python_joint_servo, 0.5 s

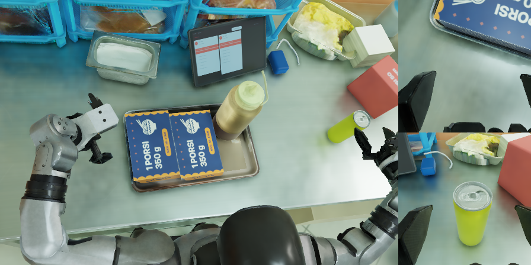R joints -4 -68 -51 19 35 47 51, 280 -435 150, 93 3 -36, 3 -100 -1, 81. L joints -67 98 -48 4 -44 32 -78, 270 233 100, 21 -48 -85, -91 -41 1, 81. Camera -3 194 849, 36 -23 -91, -7 -97 22
right.servo_j([-0.064, -1.193, -0.883, 0.336, 0.608, 0.813, 0.881])
right.gripper.move(0.081)
left.servo_j([-1.178, 1.703, -0.836, 0.062, -0.765, 0.552, -1.353])
left.gripper.move(0.081)

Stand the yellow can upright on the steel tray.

right.servo_j([-0.272, -1.110, -0.646, 0.499, 0.534, 0.643, 0.821])
